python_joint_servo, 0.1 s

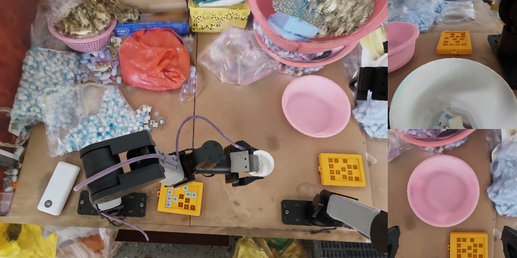R joints -13 75 91 -79 -6 -11, 276 -342 300, 46 0 -89, 1 -100 0, 90. L joints -67 106 29 61 18 8, 123 -117 96, 8 -96 -27, -100 -6 -5, 69. Camera -30 53 842, 32 2 -95, 5 -100 0
right.servo_j([-0.220, 1.312, 1.589, -1.383, -0.106, -0.200])
right.gripper.move(0.090)
left.servo_j([-1.167, 1.855, 0.505, 1.066, 0.317, 0.145])
left.gripper.move(0.069)

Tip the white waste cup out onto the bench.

left.servo_j([-1.094, 1.512, 0.430, 0.543, 0.234, 0.435])
left.gripper.move(0.063)
